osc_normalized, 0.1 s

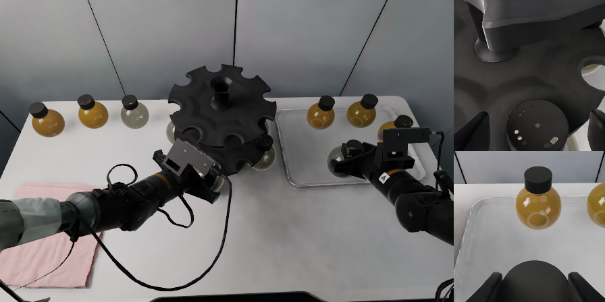R 346 -292 162, 86 4 -51, 4 -100 -1, 40. L 325 45 137, 65 -53 -54, -64 -77 -2, 63. Camera 1 16 687, 55 -3 -84, -3 -100 2

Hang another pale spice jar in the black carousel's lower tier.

[-0.025, 0.077, -0.006, 0.000, -0.006, 0.061, 0.30, -0.021, 0.070, 0.056, -0.001, -0.001, 0.025, -0.27]
